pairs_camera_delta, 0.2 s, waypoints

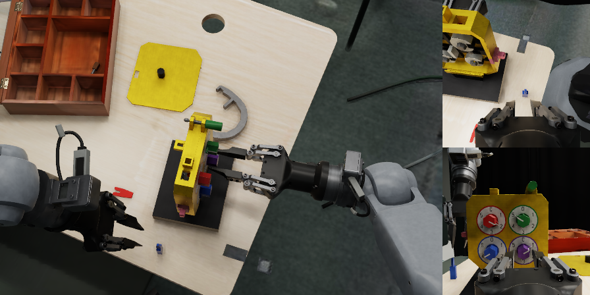R -8 23 1004, -98 -18 7, 20 -90 38, 31. L -137 148 960, 48 35 81, -3 92 -38, 27. Camera 1015, 0 -39 -92

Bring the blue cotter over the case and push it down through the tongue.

R: position x=+0 y=+0 z=+0 rotation rx=-0.1 ry=+0.0 rz=+0.0 grip=+1 | L: position x=+3 y=+6 z=-1 rotation rx=-0.5 ry=+0.7 rz=-0.8 grip=+1
